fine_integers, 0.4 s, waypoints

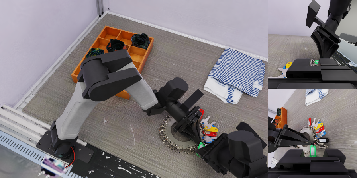R 154 -125 55, 53 41 -74, -12 -83 -55, 18. L 205 -112 32, -37 -91 -17, -92 34 18, 2. Camera -126 -3 719, 53 22 -82, 40 -92 1
15437,-12504,5503,-24984,3708,-6803,1797,20474,-11162,3170,11375,-13885,7286,197

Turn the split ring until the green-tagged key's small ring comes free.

15611,-12529,6284,-24980,3737,-6818,0,20752,-10806,4175,12211,-15097,6831,0
